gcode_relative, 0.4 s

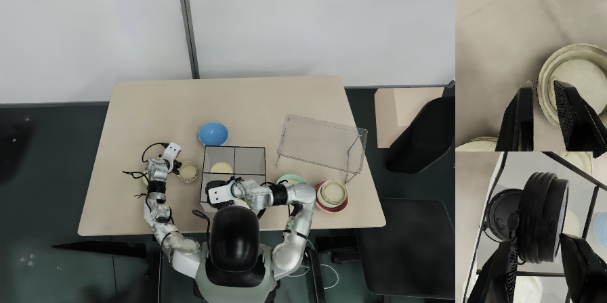R 249 49 159, 30 46 -84, 86 25 44, 34. L 406 246 59, 53 -31 -79, -49 -87 2, 17. Camera -122 11 1078, 50 3 -86, 5 -100 -1

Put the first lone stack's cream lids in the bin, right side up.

T1 G91 G1 X0.1 Y-0.4 Z0.1 A0.0 B0.1 C0.2 S0.0
T2 G91 G1 X0.2 Y0.6 Z-0.4 A0.0 B0.0 C0.0 S17.9
